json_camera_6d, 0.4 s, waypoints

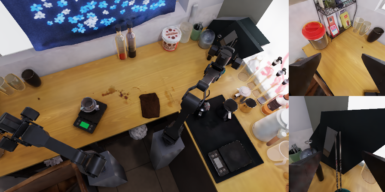R 490 -259 1135, 59 -62 51, 80 55 -26, 85. L -573 137 879, -72 -1 70, 40 -82 40, 86. Camera 1143, 0 -43 -90
{"right": {"position": [0.490, -0.259, 1.135], "rotation": [0.117, -0.560, -0.820, 0.797, 0.546, -0.260], "gripper": 0.085}, "left": {"position": [-0.573, 0.137, 0.879], "rotation": [-0.567, -0.570, -0.595, 0.405, -0.822, 0.401], "gripper": 0.086}}

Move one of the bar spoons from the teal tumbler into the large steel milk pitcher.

{"right": {"position": [0.494, -0.263, 1.137], "rotation": [0.115, -0.563, -0.818, 0.795, 0.546, -0.264], "gripper": 0.040}, "left": {"position": [-0.573, 0.138, 0.879], "rotation": [-0.567, -0.578, -0.588, 0.418, -0.816, 0.399], "gripper": 0.086}}
